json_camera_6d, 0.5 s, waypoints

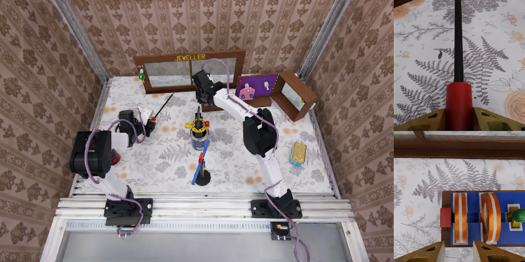R 45 -170 1048, -1 -14 99, 100 -9 0, 20. L -230 -46 1076, 37 -34 87, 89 40 -22, 19. Camera 947, -4 -50 -86
{"right": {"position": [0.045, -0.170, 1.048], "rotation": [-0.094, -0.986, -0.136, 0.995, -0.095, 0.000], "gripper": 0.020}, "left": {"position": [-0.230, -0.046, 1.076], "rotation": [0.271, -0.852, -0.448, 0.889, 0.400, -0.224], "gripper": 0.019}}

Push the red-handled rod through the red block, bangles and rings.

{"right": {"position": [0.045, -0.170, 1.048], "rotation": [-0.094, -0.986, -0.136, 0.995, -0.095, 0.000], "gripper": 0.020}, "left": {"position": [-0.240, -0.137, 1.106], "rotation": [0.626, -0.427, -0.653, 0.438, 0.885, -0.160], "gripper": 0.000}}
